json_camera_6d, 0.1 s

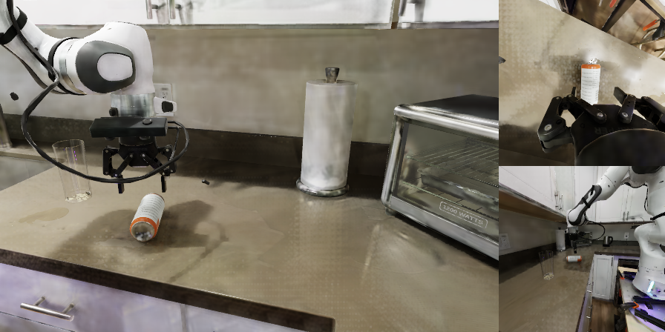R -235 59 757, 1 96 28, -100 3 -9, 88. Camera 426, 0 -93 -37
{"arm": {"position": [-0.235, 0.059, 0.757], "rotation": [0.091, 0.275, -0.957, -0.996, 0.032, -0.086], "gripper": 0.088}}

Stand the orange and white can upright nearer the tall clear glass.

{"arm": {"position": [-0.236, 0.064, 0.770], "rotation": [0.093, 0.276, -0.957, -0.996, 0.031, -0.087], "gripper": 0.088}}
